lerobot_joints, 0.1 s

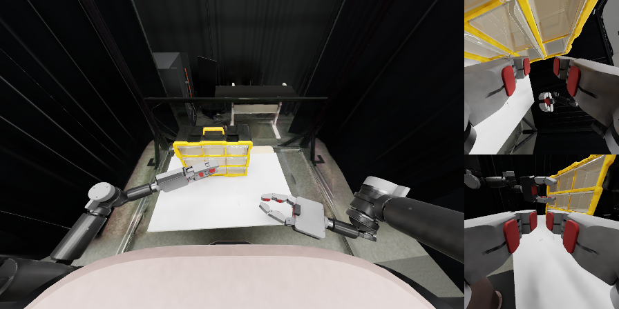R joints -48 85 30 49 -19 -126 26, 322 -147 132, 36 93 -4, 93 -36 0, 25. L joints -87 -82 100 -101 -86 53 4, 473 78 206, 44 -89 -8, -23 -21 95, 57. Torso joints 95. Base. Camera 78 -1 750, 66 -1 -75, -1 -100 0
{"right_j1.pos": -47.6, "right_j2.pos": 85.4, "right_j3.pos": 30.0, "right_j4.pos": 49.0, "right_j5.pos": -19.3, "right_j6.pos": -125.5, "right_j7.pos": 25.7, "right_grip.pos": 23, "left_j1.pos": -86.8, "left_j2.pos": -82.4, "left_j3.pos": 100.3, "left_j4.pos": -100.7, "left_j5.pos": -86.4, "left_j6.pos": 53.1, "left_j7.pos": 4.3, "left_grip.pos": 54, "t1.pos": 95.1, "forward.pos": 0.0, "left.pos": 0.0, "turn_left.pos": 0.0}

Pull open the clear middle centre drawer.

{"right_j1.pos": -47.6, "right_j2.pos": 85.4, "right_j3.pos": 30.0, "right_j4.pos": 49.0, "right_j5.pos": -19.3, "right_j6.pos": -125.5, "right_j7.pos": 25.7, "right_grip.pos": 23, "left_j1.pos": -86.8, "left_j2.pos": -82.3, "left_j3.pos": 100.4, "left_j4.pos": -100.8, "left_j5.pos": -86.4, "left_j6.pos": 53.1, "left_j7.pos": 4.2, "left_grip.pos": 54, "t1.pos": 95.1, "forward.pos": 0.0, "left.pos": 9.8, "turn_left.pos": 0.0}
